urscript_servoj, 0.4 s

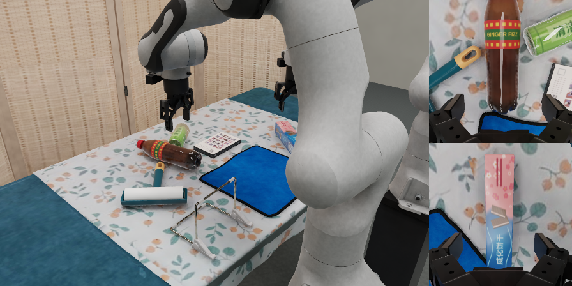R joints -6 -3 5 -148 0 145 -12, 443 -262 146, 0 0 -100, -56 -83 0, 78. L joints -4 25 -10 -107 6 131 -76, 619 109 152, -1 0 -100, 25 -97 0, 85. Camera -227 788 662, 63 -62 -47, -71 -71 0
servoj([-0.1125, -0.0483, 0.0842, -2.5797, 0.0017, 2.5292, -0.2125]) # right
rq_move(21) # right
servoj([-0.0617, 0.4352, -0.1776, -1.8656, 0.0965, 2.2829, -1.3261]) # left
rq_move(0) # left

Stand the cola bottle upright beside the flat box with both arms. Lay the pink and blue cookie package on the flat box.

servoj([-0.1079, 0.1905, 0.0687, -2.5890, -0.0451, 2.7789, -0.1809]) # right
servoj([-0.0949, 0.5455, -0.1476, -1.9462, 0.1198, 2.4771, -1.3558]) # left
